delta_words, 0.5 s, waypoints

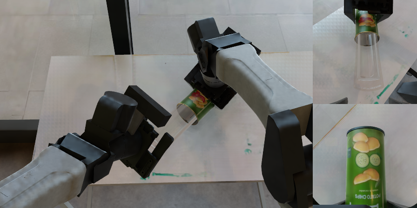R 126 699 451, 22 90 38, 72 11 -68, 65. L -29 662 288, 49 72 50, 71 0 -70, 74. Camera 763, 0 85 52, 100 0 0

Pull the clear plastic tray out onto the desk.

R up 2 tipaway 0 close 11 L right 42 down 20 away 42 tipnear 1 ccw 1
